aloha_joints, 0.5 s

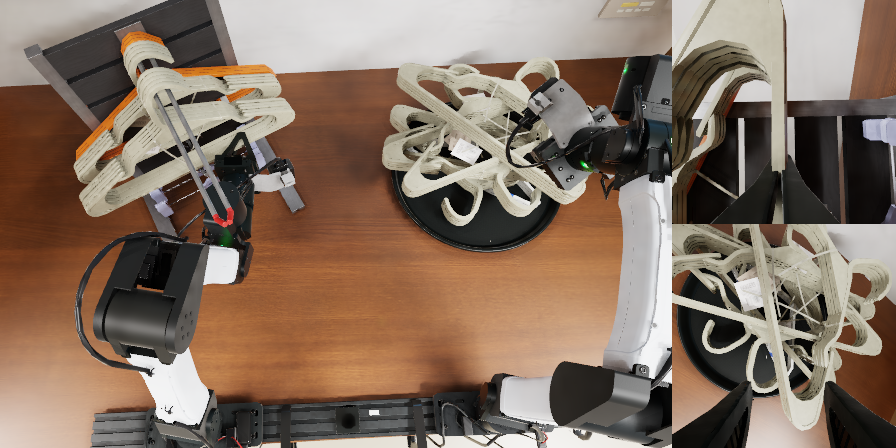R joints -15 89 98 -67 -11 -50, 368 -317 298, 55 5 -83, 52 -80 30, 46. L joints -12 114 41 71 -11 91, 493 174 157, 100 -3 -3, -3 1 -100, 4. Camera 24 13 900, 36 -1 -93, -5 -100 -1
[-0.213, 1.986, 0.719, 1.240, -0.185, 1.586, 0.04, -0.259, 1.552, 1.711, -1.173, -0.195, -0.870, 0.49]

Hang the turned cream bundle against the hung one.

[-0.186, 2.057, 0.776, 1.254, -0.149, 1.596, 0.00, -0.278, 1.556, 1.669, -1.145, -0.237, -1.039, 0.48]
